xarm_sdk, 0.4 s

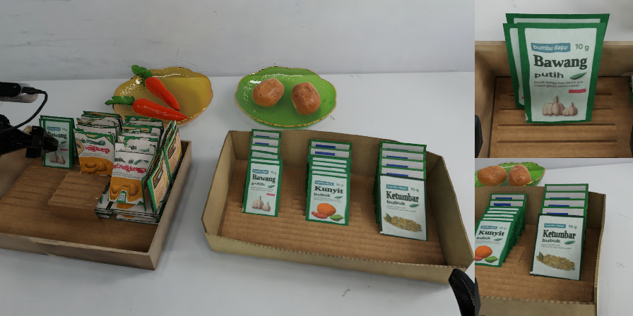R 178 -280 140, 96 7 -27, 5 -100 -8, 100. L 478 421 99, 64 -13 -76, -18 -98 2, 88. Camera 6 22 530, 70 1 -72, -1 -100 -2
right.set_servo_cartesian([178.2, -280.3, 140.3, -164.0, -73.9, -12.6])
right.set_gripper_position(850)
left.set_servo_cartesian([477.8, 420.7, 99.4, 178.5, -40.8, -9.2])
left.set_gripper_position(751)

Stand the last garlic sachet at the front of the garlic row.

right.set_servo_cartesian([178.2, -280.4, 140.4, -164.2, -73.9, -12.4])
left.set_servo_cartesian([487.8, 415.8, 93.7, 178.8, -41.4, -9.4])
left.set_gripper_position(761)
